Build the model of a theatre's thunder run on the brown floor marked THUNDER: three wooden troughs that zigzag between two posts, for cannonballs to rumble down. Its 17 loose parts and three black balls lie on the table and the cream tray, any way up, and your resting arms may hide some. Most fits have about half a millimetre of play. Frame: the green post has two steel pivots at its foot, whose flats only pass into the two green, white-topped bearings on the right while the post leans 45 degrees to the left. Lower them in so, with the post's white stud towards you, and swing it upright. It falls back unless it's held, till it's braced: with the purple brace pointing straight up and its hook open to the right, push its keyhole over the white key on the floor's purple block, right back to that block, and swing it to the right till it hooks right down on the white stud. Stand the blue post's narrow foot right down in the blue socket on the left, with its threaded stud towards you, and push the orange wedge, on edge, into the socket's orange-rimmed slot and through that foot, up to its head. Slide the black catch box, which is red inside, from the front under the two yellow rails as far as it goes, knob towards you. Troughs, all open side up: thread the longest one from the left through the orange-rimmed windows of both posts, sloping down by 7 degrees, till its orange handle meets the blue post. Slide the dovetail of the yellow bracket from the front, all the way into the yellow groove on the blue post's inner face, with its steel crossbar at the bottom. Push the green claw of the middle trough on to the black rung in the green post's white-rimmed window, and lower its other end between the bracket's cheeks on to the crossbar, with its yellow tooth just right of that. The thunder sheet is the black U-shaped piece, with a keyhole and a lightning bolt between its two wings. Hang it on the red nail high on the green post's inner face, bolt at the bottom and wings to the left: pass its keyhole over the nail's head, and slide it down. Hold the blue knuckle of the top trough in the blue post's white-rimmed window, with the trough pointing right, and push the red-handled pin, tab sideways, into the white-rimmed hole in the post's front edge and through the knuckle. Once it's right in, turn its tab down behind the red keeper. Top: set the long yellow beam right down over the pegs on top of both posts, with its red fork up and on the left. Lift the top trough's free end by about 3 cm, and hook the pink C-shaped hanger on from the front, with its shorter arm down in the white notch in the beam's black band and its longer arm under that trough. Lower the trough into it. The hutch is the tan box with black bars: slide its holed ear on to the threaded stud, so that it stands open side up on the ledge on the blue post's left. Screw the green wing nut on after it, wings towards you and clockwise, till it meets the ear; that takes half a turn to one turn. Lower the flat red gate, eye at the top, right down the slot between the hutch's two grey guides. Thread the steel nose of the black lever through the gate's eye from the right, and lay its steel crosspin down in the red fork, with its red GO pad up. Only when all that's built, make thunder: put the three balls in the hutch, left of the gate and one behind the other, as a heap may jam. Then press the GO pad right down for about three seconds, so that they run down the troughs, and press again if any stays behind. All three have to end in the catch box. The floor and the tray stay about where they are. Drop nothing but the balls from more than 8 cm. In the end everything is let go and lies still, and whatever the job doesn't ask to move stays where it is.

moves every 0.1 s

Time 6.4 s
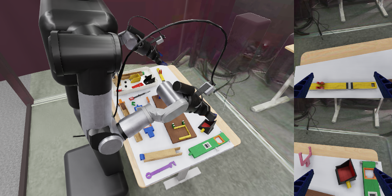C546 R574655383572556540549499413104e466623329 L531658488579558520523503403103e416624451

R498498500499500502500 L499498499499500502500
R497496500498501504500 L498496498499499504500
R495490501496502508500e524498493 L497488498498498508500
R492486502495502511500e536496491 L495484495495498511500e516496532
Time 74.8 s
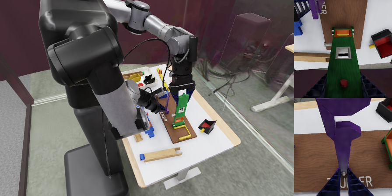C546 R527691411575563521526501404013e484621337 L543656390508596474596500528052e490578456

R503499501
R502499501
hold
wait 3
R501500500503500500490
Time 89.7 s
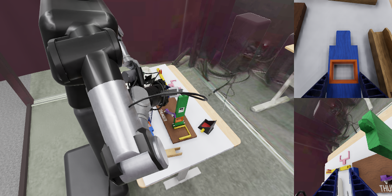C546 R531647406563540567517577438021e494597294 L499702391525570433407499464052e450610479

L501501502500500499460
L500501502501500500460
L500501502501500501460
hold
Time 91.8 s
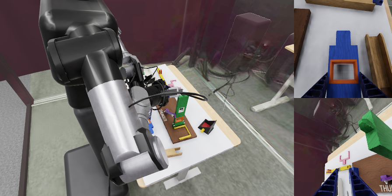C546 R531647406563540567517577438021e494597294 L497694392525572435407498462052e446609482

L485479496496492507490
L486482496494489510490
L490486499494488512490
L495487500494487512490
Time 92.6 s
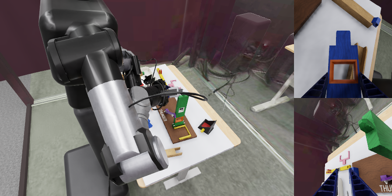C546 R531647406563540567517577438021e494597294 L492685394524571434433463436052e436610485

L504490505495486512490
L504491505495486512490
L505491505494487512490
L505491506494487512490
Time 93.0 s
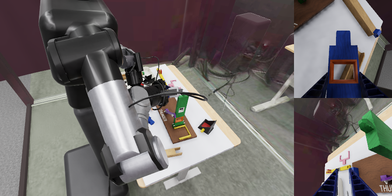C546 R531647406563540567517577438021e494597294 L493682396523571433454447428052e435610486

L506492508495486512490
L506492508495486513490
L506491507495487513490
L507492508495487512490
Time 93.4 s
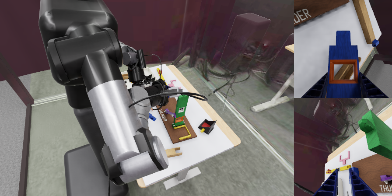C546 R531647406563540567517577438021e494597294 L495680399522571433480436426052e434609487

L508493509495486512490
L507494509495486512490
L508494509495487512490
L508494509496487513490
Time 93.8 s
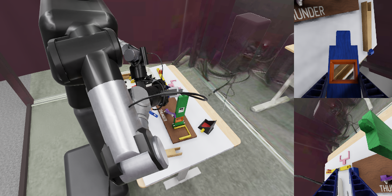C546 R531647406563540567517577438021e494597294 L497678402522571433507430429052e434609487

L509493510496486513490
L510492509495486512490
L510493510495486512490
L509494511496487512490
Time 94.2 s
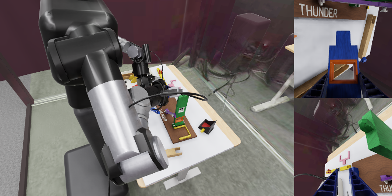C546 R531647406563540567517577438021e494597294 L500676406521571433535430437052e434608488

L510494512496487512490
L511493512496486512490
L511493512496486512490
L511493511495487512490
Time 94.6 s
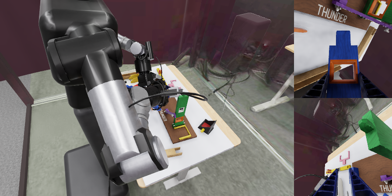C546 R531647406563540567517577438021e494597294 L503674410521571433558436451052e435608488

L512494513495487512490
L512494513496486512490
L512494513496486512490
L512494513496487512490
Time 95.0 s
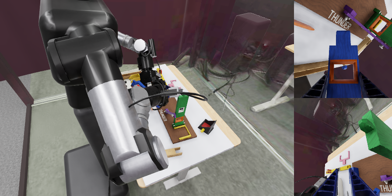C546 R531647406563540567517577438021e494597294 L507672415520571432578446468052e436607489

L513494515496487512490
L513494515496486512490
L513494516496486512490
L513494516496487512490
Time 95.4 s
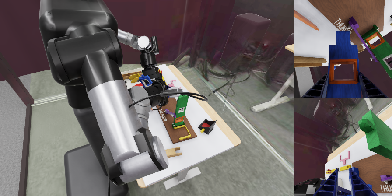C546 R531647406563540567517577438021e494597294 L512670421520571432591461487052e439606490

L514495518496487512490
L514495519496486513490
L515496521496486513490
L516496523496487512490
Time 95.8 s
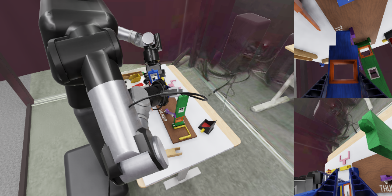C546 R531647406563540567517577438021e494597294 L516669429519571432598480507052e442604491

L518497527496486512490
L518497527497487511490
L513498517498492507490
L510498513498495504490
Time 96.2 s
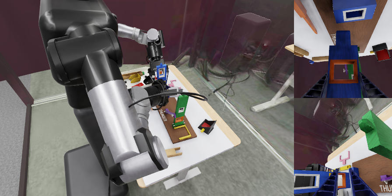C546 R531647406563540567517577438021e494597294 L522669438519571432598494521052e446602491

L509499513498496503490
L510499515499496503490
L508499511499497502490
L507499509499497501490
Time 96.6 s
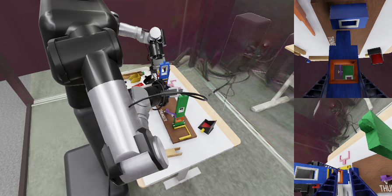C546 R531647406563540567517577438021e494597294 L524670443519571432597499526052e449601491

L505498506
L505498504499499501490
L505498504
L506499505499498500490
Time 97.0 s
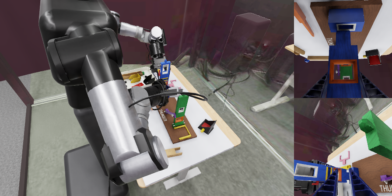C546 R531647406563540567517577438021e494597294 L525670446519571432596501527052e451600490

L505499505
L505498504
L504497501
L503498499
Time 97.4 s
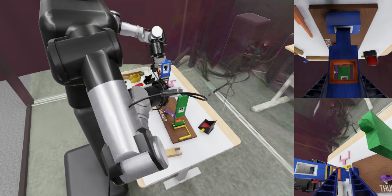C546 R531647406563540567517577438021e494597294 L526670447519571432596501528052e452600490

L502498499
L502498499
L502498499
L502498499
L502497499
L502498499
L501499499
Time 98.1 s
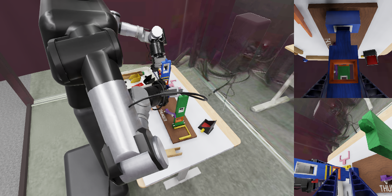C546 R531647406563540567517577438021e494597294 L526670447520570432596501528052e452600490

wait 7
L500501500
L500502500
L500504500
L500504500
L499502500
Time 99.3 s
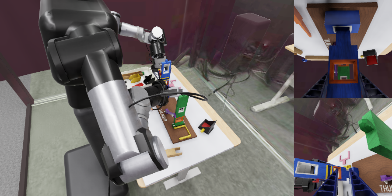C546 R531647406563540567517577438021e494597294 L527670447520570432596501529052e452600490

L499501501
L499501501
L499502501
L499502501
L499501501
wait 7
L499502502
L499503502
L499504502
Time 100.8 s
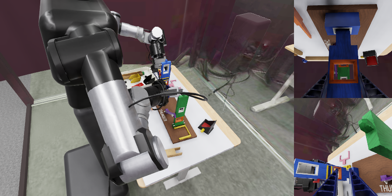C546 R531647406563540567517577438021e494597294 L526671447520570432596501529052e452600490

L499504500
L500505499
L500505498
L500506499
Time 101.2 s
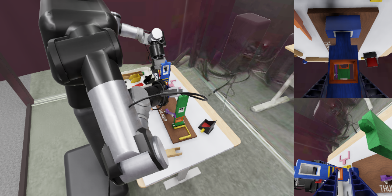C546 R531647406563540567517577438021e494597294 L526673447520570432596501529052e452601489

L501506500
L501507500
L501507500
L500505499
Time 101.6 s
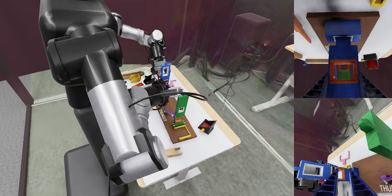C546 R531647406563540567517577438021e494597294 L526676447520570432596501529052e453602487

L500505499
L501506500
L501505500
L501505500
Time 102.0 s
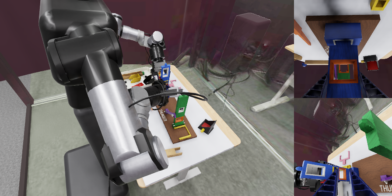C546 R531647406563540567517577438021e494597294 L526678447520570432596501529052e454602486

L500506499
L500504499
L501503500
L500504500
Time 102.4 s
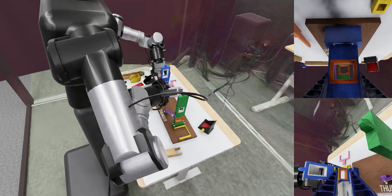C546 R531647406563540567517577438021e494597294 L526679447520570432596501529052e455602485

L500503500
L500503500
L501502500
hold
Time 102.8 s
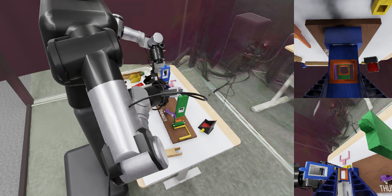C546 R531647406563540567517577438021e494597294 L526680447520570431596501528052e456602485

L500500500
hold
hold
hold
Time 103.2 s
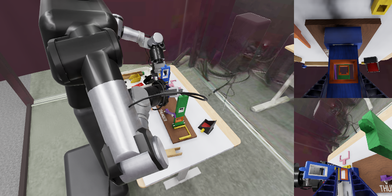C546 R531647406563540567517577438021e494597294 L526680447520570432596501529052e456602485

hold
L500500500500500500514
L500500500500500500508
L500500500500500500507
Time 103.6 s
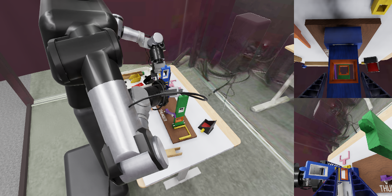C546 R531647406563540567517577438021e494597294 L526680447520570432596501529060e455602485

hold
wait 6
L499498502
L499496504
L497492509
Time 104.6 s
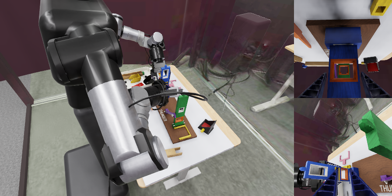C546 R531647406563540567517577438021e494597294 L526679449520570432596501528060e455602486

L497487511
L496490510
L496494506501500500500
L495497505502500501500
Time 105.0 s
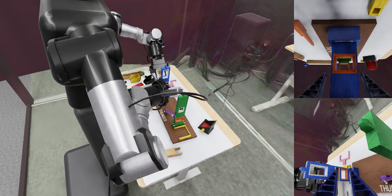C546 R531647406563540567517577438021e494597294 L524675452520571433596501529060e452601489

L496497505
L496498504502501500500
L497499503
L499499502
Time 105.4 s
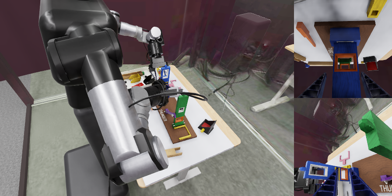C546 R531647406563540567517577438021e494597294 L523674454519573434596501528060e451600491

hold
hold
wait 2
L491506502506500502466
L482511504512500504466
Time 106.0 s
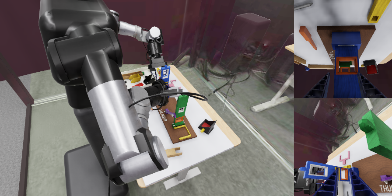C546 R531647406563540567517577438021e494597294 L521676455518577439596501529040e449599492

L476518497514501504478
L474522490514501503495
L481515490508501502500
L482513486506501502500
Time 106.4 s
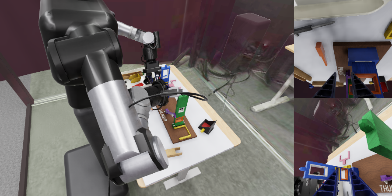C546 R531647406563540567517577438021e494597294 L512684453514587453596501529027e442599495

L482516486509500502500
L479517480508502502500
L489508488503501501500
L492506489502500500500
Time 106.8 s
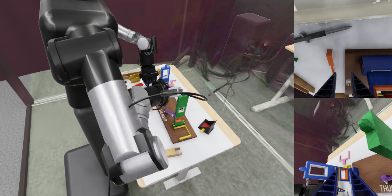C546 R531647406563540567517577438021e494597294 L506689449512591461596500529027e439600495

L492507488503500500500
L489507486502501501500
L493505488502501501500
L495504491
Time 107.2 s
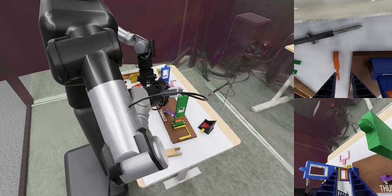C546 R531647406563540567517577438021e494597294 L503692445511593465596500529027e438601494

L495503491501500500500
L495503493
L496502491501501500500
L497503492
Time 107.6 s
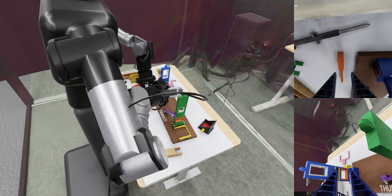C546 R531647406563540567517577438021e494597294 L501693444510594467596500529027e437602494

L497502492
L498501495
L500500496
L501500497
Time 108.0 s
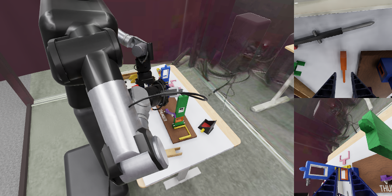C546 R531647406563540567517577438021e494597294 L500693442510594467596500529027e437603493

L501500497
L501500497
L501500498
L501500498
L501500498
L501500498
L501500498
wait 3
L501507497501499501500
L502513494
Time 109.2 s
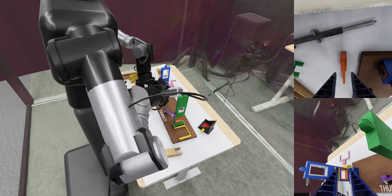C546 R531647406563540567517577438021e494597294 L500695441510594467596500529027e438604492

L502512494
L502510497
L502508498
L501507498
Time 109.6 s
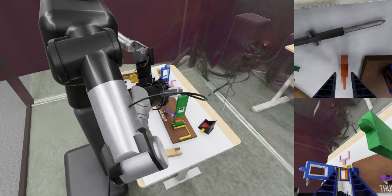C546 R531647406563540567517577438021e494597294 L501699439510594467596500529027e439606489

L502506499
L502506498
L502506498
L501506498
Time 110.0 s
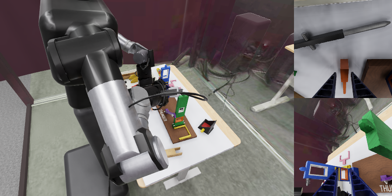C546 R531647406563540567517577438021e494597294 L501702438510594467596500529027e440607488

L501503499
hold
hold
hold
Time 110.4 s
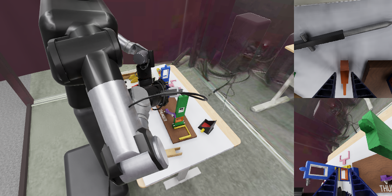C546 R531647406563540567517577438021e494597294 L501703438510594467596500529027e440607487

L501500501500501500473
L501500501500501500473
L500499500500500500485
L499499499500500500488
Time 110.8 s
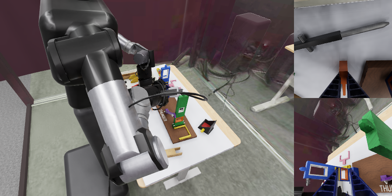C546 R531647406563540567517577438021e494597294 L502702438510594468596500529012e440607487

L499500499500500500489
L499500500500500500489
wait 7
L499497500
L500494500
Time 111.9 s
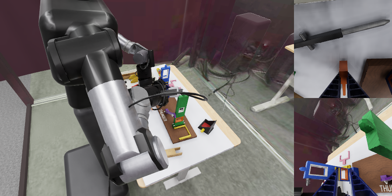C546 R531647406563540567517577438021e494597294 L501702438510594467596500529012e440607488

L500486500
L501480501
L502480501501496500490
L502483501501493501490
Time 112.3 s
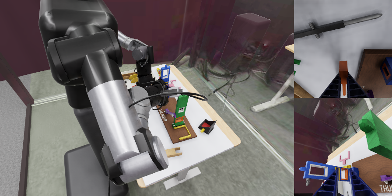C546 R531647406563540567517577438021e494597294 L501695438510594469594501533012e439605490

L499491500501489501490
L499498501502485502490
L497501499502483503490
L498501498502483502490
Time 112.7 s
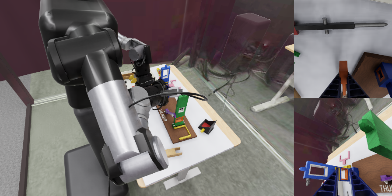C546 R531647406563540567517577438021e494597294 L501694440514596475584502554012e435606490

L497501496502483501490
L497500496502482501490
L497499495501482501490
L497499495501482501490
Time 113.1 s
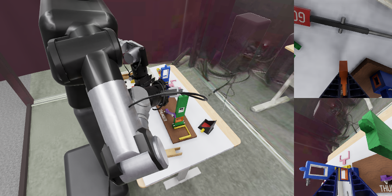C546 R531647406563540567517577438021e494597294 L499695439518597483567501574012e430610486

L497499495501482500490
L497499494500482500490
L496499495500482500490
L497498495500482500490
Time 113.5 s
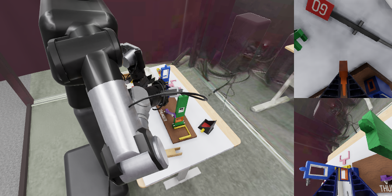C546 R531647406563540567517577438021e494597294 L498694438522597490545499590012e425614480

L496499495500482499490
L497499496500482499490
L495500496500482499490
L497500496500482498490
